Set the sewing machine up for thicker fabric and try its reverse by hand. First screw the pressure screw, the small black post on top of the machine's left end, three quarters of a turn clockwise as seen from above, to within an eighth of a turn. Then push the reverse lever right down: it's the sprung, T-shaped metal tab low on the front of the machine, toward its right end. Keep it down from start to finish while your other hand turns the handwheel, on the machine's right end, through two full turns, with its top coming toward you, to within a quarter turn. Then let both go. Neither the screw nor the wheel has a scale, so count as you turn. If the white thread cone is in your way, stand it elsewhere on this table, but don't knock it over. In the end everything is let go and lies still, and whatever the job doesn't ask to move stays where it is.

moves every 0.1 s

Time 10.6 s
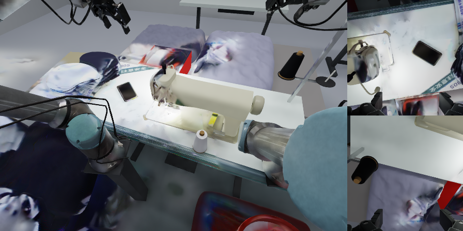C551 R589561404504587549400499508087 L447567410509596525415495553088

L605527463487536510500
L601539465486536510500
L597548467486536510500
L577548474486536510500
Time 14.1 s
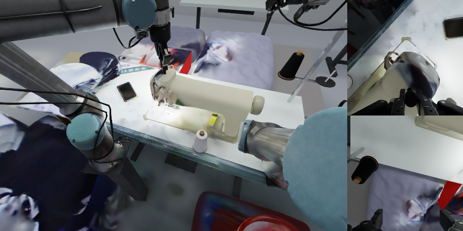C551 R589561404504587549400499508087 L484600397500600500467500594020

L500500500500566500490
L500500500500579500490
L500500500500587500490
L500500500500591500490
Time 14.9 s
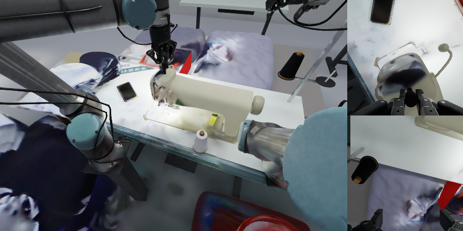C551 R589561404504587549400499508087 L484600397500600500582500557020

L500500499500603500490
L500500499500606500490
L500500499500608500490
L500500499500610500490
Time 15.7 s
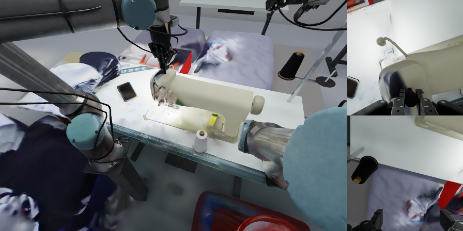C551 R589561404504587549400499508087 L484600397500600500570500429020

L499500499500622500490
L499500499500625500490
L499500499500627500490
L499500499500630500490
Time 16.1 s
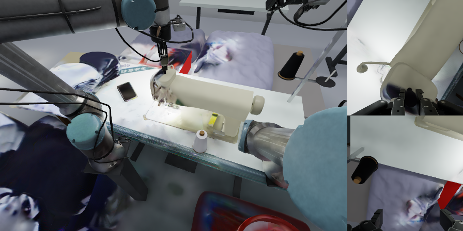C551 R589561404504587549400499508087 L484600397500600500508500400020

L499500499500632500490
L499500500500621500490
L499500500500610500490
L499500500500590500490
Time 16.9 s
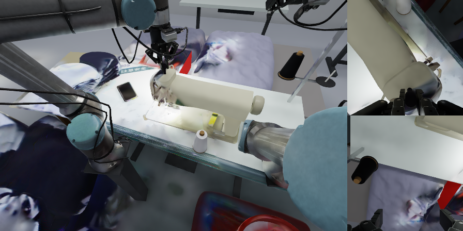C551 R589561404504587549400499508087 L484600397500600500412500453020

L499500500500507500490
L499500500500503501490
hold
hold
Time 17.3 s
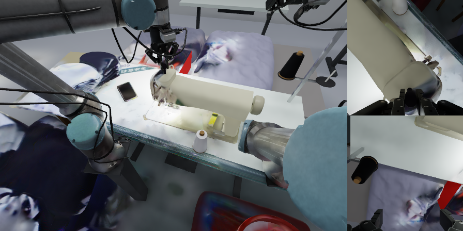C551 R589561404504587549400499508087 L484600397500600500409500458020

L499500500500501501520
L499500500500500500520
L499497500500500500520
L499494500500500500520
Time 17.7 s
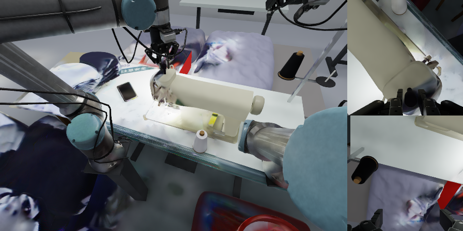C551 R589561404504587549400499508087 L484600397500600500409500458034

L499479500500500500512
L500465500
L501458483500506500500
L503456466500512500500
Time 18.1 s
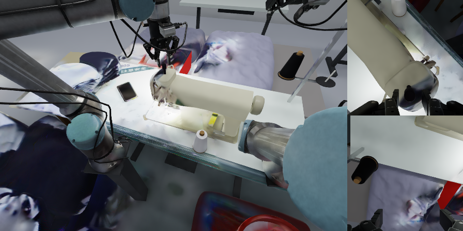C551 R589561404504587549400499508087 L484595397500600500409500459040

L509467441500517500540
L514478422500521500540
L523494411500522500540
L530507405500523500540
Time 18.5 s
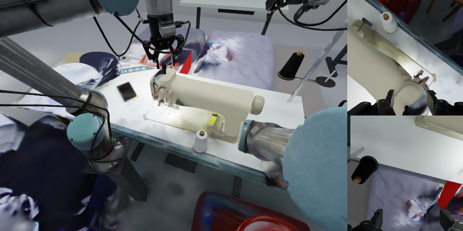C551 R589561404504587549400499508087 L488588379500600500403500474062

L538520406500523500526
L544529409500523500512
L551539416500524500500
L556547423500524500500
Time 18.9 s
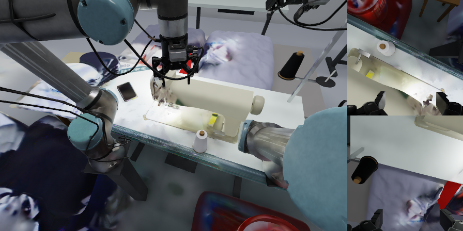C551 R589561404504587549400499508087 L499594358500600500400500493081

L559558432500524500500
L560566440500524500500
L556576452500524500500
L551585462500524500500
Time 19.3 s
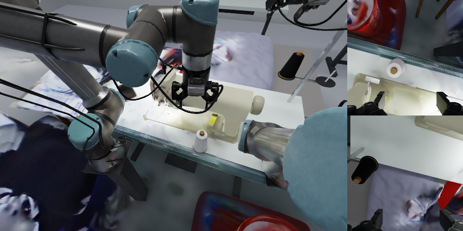C551 R589561404504587549400499508087 L513610343500600500401500513081

L537576474500524500500
L525566484500524500500
L514545491500518500500
L507527495500512500500
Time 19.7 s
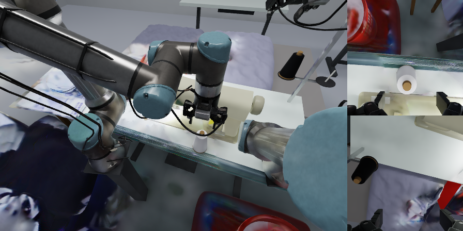C551 R589561404504587549400499508087 L520625338500600500405500530081

L503514498500507500500
L502506499500504500500
L501503500
hold
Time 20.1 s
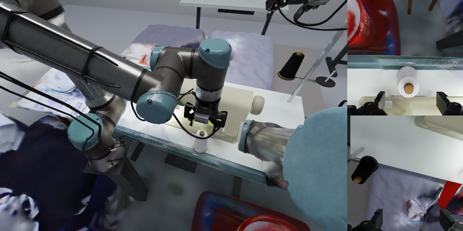C551 R589561404504587549400499508087 L521629338500600500407500536081

hold
hold
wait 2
L500509500
L500519500
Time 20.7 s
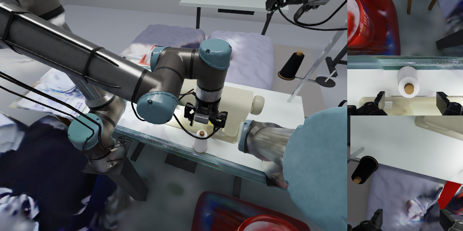C551 R589561404504587549400499508087 L521629338500600500407500536081

L500532500
L500543499
L500547499
L500548500
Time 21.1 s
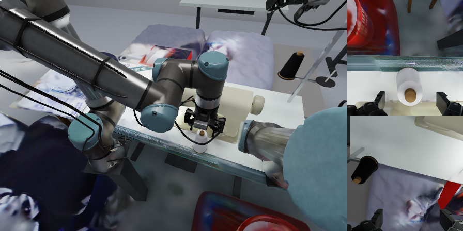C551 R589561404504587549400499508087 L521637338500600500407500536081

L500542500
L499535500
L499526500500499500489
L499518500500499500489
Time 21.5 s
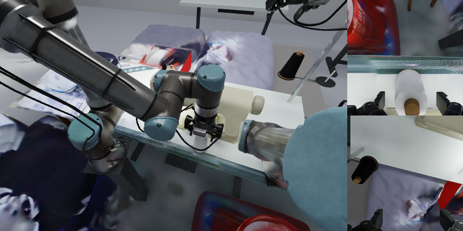C551 R589561404504587549400499508087 L521647338500600500407500536081

L499511500500499500460
L500506500500500500460
L500503500500500500460
L500502500500500500460
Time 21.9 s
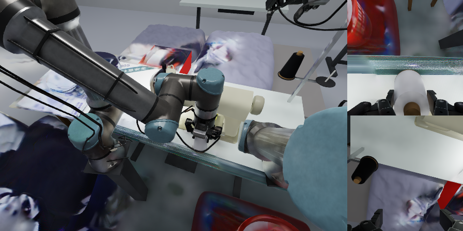C551 R589561404504587549400499508087 L521649338500600500407500536054

L500501500500500500460
L499498500500500500460
L499498500500500500460
L499498500500500500460
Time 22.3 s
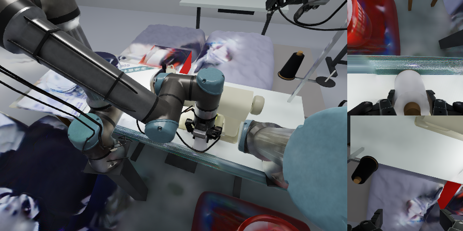C551 R589561404504587549400499508087 L521649338500600500407500536052

L499498500
L499498500
hold
hold
L500495499
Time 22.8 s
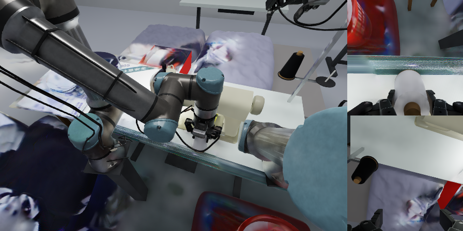C551 R589561404504587549400499508087 L521648338500600500407500536052

L500492499
L501485500
L501480500
L501483500
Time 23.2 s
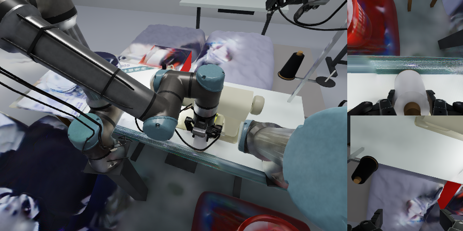C551 R589561404504587549400499508087 L520646338500600500407500536052

L501487500
L501492500
L501496500
L501498500
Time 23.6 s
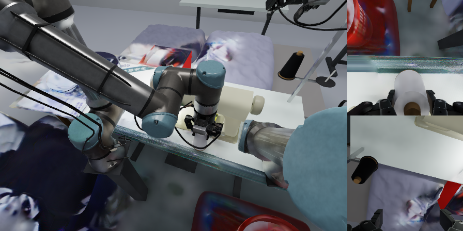C551 R589561404504587549400499508087 L520643338500600500407500536052

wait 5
L491499505
L481497510
L464497518
L451498524
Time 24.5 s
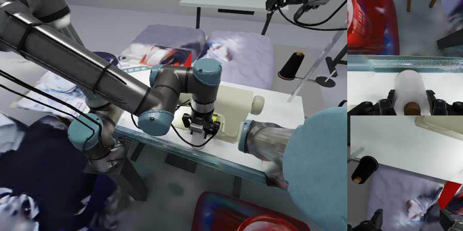C551 R589561404504587549400499508087 L517642340500600500407500536052

L441503528
L436508531
L446514526
L457518521
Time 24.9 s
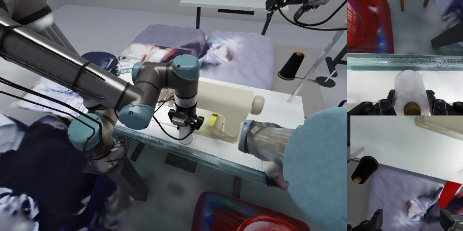C551 R589561404504587549400499508087 L505643346500600500407500536052

L471518514
L483516508
L491513504
L495510502
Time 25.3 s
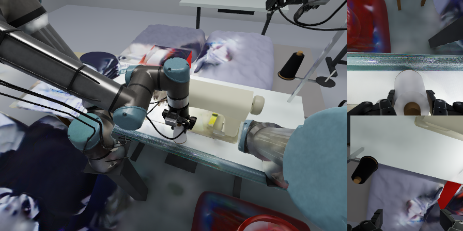C551 R589561404504587549400499508087 L498647349500600500407500536052

L497508501
L498506501
L498504501
L499503501
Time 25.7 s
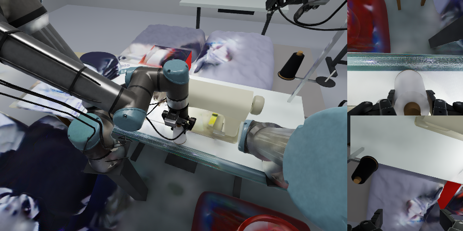C551 R589561404504587549400499508087 L498648349500600500407500536052

L499502500
hold
hold
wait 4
L500500500500500500524
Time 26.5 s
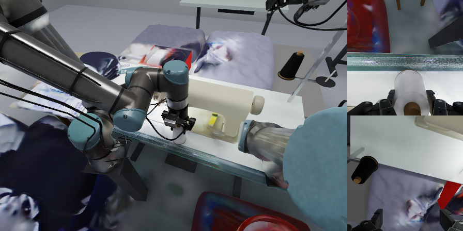C551 R589561404504587549400499508087 L498649349500600500407500536052

L500500500500500500524
L500500500500500500524
L500500500500500500524
L500500500500500500518
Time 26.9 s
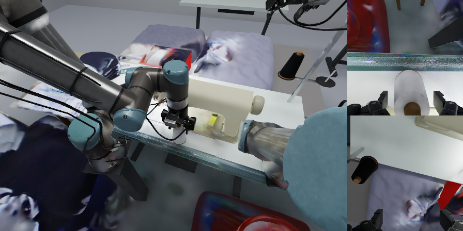C551 R589561404504587549400499508087 L498649349500600500407500536075

hold
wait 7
R500513499495495499500 L500489500
R501525498490491498500 L500478500
R501545494482483498500 L500461500
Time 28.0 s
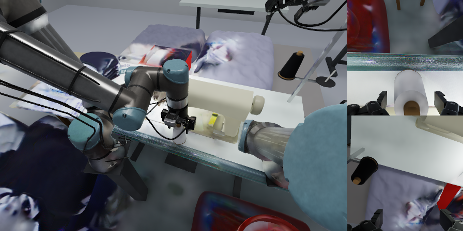C551 R589562404503588547400500507087 L497648349500600500407500536076

R501560491476477497500 L501448500
R500569486472472499500 L511444498500500496500
R499574482469468500500 L520445496501499493500
R497573477469466502500 L541455493502499487486
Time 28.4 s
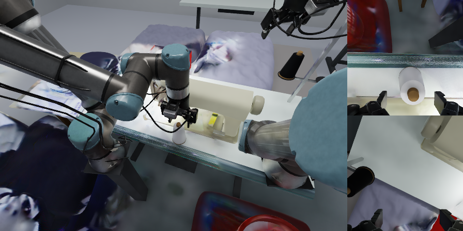C551 R589576402498596529401501487087 L499636349501600500407501536076

R496571473468465504500 L559464490502498483486
R494567468469464507500 L574479488503498479460
R493563465470463509500 L584491487503497476460
R491558461470463513500 L586508489503497475460
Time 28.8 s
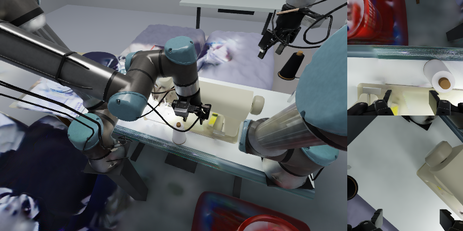C551 R588595395489599498411489457087 L516629346518598503407516534054

R491553459471464515500 L585522491503497474460
R490547457472464518500 L567529494503497474460
R490542455473465520500 L551530497503497474466
R489536454474466522500 L532523499502498480477
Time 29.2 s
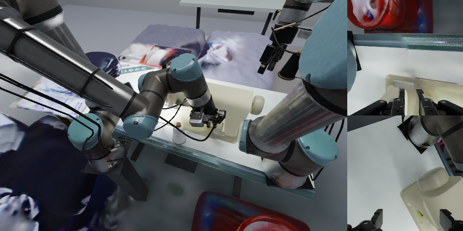C551 R586607385481593470430465438087 L533635344539592506412535533014

R489532453474467525500 L518515500502498487480
R489525455476469525500 L508508500501499492493
R490520458477472526500 L504504500501499496500
R492514465481477523500 L501502500
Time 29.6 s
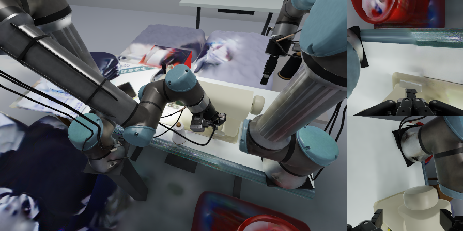C551 R583613374474580446457440432087 L536637344547588507415542532001

R493510471485482519500
R495506480490488514500
R497503488494493509500
R498502493497496505500
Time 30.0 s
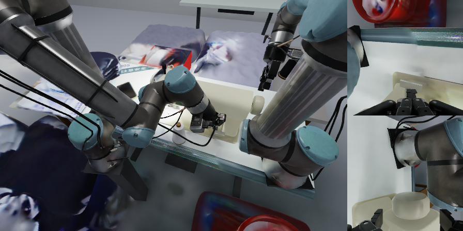C551 R582615369471571435473429434087 L537638344547588508415543532001

R499501496498498502500
R500501498
hold
hold
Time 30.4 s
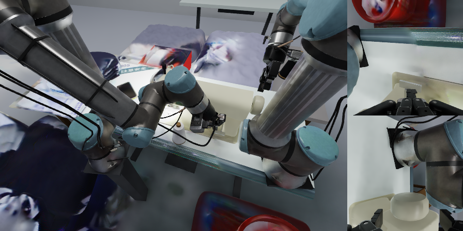C551 R582615368471570434475428435087 L536638344547588508415542532001

hold
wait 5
R499505496497500501500 L507507501
R497511491494500503500 L513515500
R495517486490500504500 L520523500
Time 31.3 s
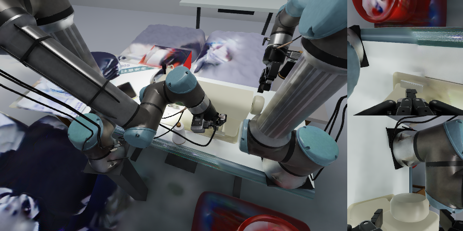C551 R581616367471568433476427437087 L538639344547588508415543532001

R492521481487500506500 L524529500
R491522478485500506500 L520530500
R490521477484500506500 L515530500
R491518478486500506500 L509527500
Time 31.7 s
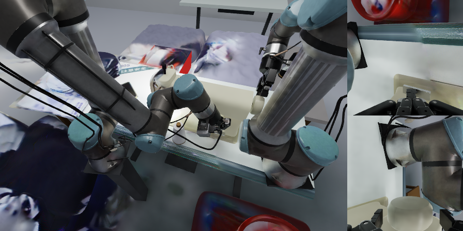C551 R580621363468560426479420444087 L542645344547588508415543532001

R491515480488500505500 L505524501
R493511483491500504500 L502520501
R494508487494500503500 L500517502
R496506490496500502500 L500514501
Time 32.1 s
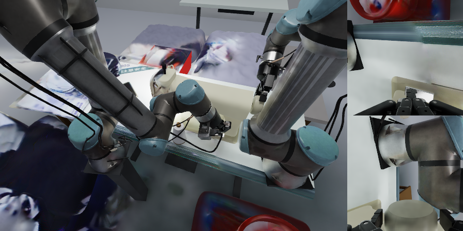C551 R578624358466551421482414453087 L544650344547588508416543532001

R497504493 L499511501
R498502496 L499508501
R498501498 L499506501
L499504501
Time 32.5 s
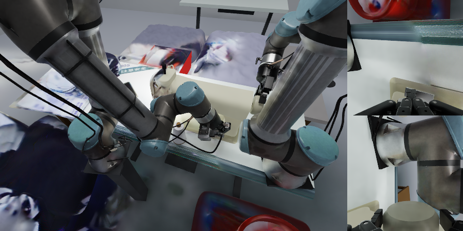C551 R577625357466549420483413454087 L544652345547588508416543532001

L499503500
L499503500
L499502500
hold
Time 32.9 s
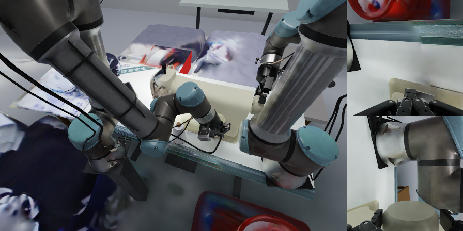C551 R577625357466549420483413454087 L544652345547588508416543532001

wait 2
R501501500 L499502500
L499502501
L499503501
L499503501
L499503501
L499503501
L499503501
L499503501
L499503501
L499503501
L499503501
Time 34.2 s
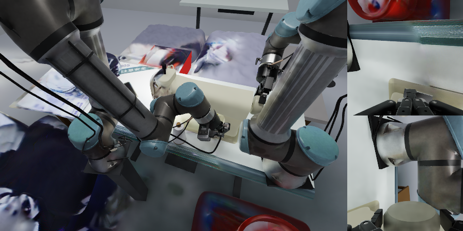C551 R577625357466549420483413454087 L544652345547588507416543532000

L500502501
L501502501
hold
hold
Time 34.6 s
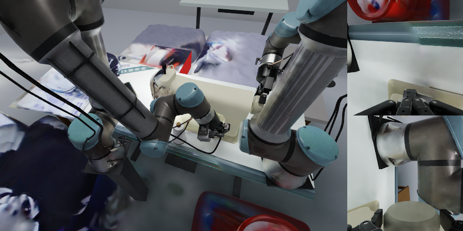C551 R577625357466549420483413454087 L543653344547588507415543532000

hold
L501499502
L501499502
R500500500500500500486 L501499502
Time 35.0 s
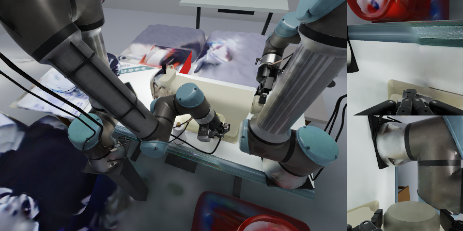C551 R577625357466549420483413454087 L543653344547588507415542532000

R500500500500500500486 L501499502
R500500500500500500486 L501499502
L501499502
R500500500500500500492 L501499502
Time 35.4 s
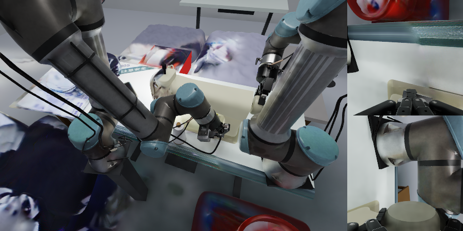C551 R577625357466549420483413454077 L543653344547588507415542532000

L501499502
L501499502
L501498502
L501498502
L501498502
L501498502
L501498502
L501498502
L501498502
L501498502
R500501501506500497490 L501498502
R500502501511500495490 L501498502
R501503502522500491490 L501498502
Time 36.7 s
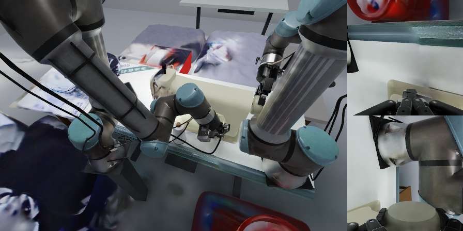C551 R577626357467553422481415451077 L543653344547588507415542532000

R501504503530500488490 L501498502
R502505504536500486490 L501498502
R502505505539500485490 L501498502
R502504505538500486490 L501498502
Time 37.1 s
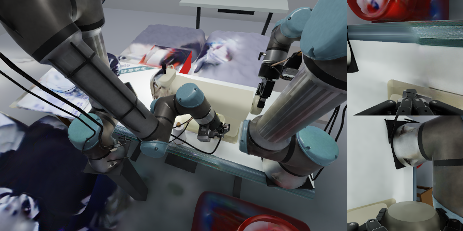C551 R577627358473575439473434430077 L543653344547588507415542532000

R502504506537500486490 L501498502
R502503505531500488490 L501498502
R502503504527500490490 L501498502
R501502503518500493490 L501498502
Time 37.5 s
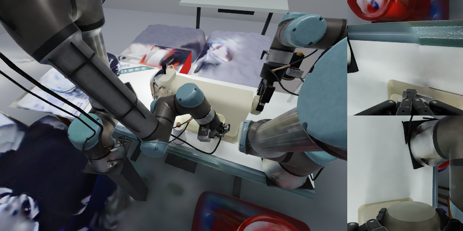C551 R578627359482591462468458415077 L543653344547588507415542532000

R501502503512500496490 L501498502
R501501502507500497490 L501498502
R501501502503500499490 L501498502
L501498502
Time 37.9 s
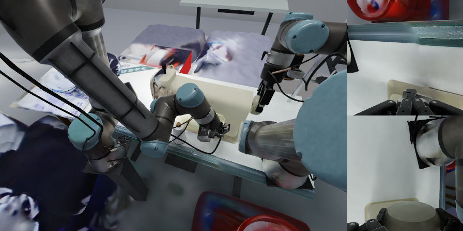C551 R578627359484594469467465412077 L543653344547588507415542532000

L501498502
L501498502
L501498502
L501498502
L501498502
L501498502
L501498502
L501498502
R500501501505500498490 L501498502
R500501501510500496490 L501498502
R501501503519500493490 L501498502
R502501504526500490490 L501498502
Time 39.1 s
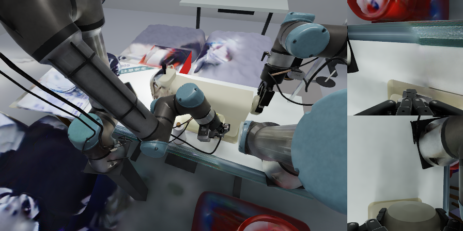C551 R578627359486595473466470411077 L543653344547588507415542532000

R502501505531500488490 L501498502
R502501505533500487490 L501498502
R502500505529500489490 L501498502
R502500504525500490490 L501498502
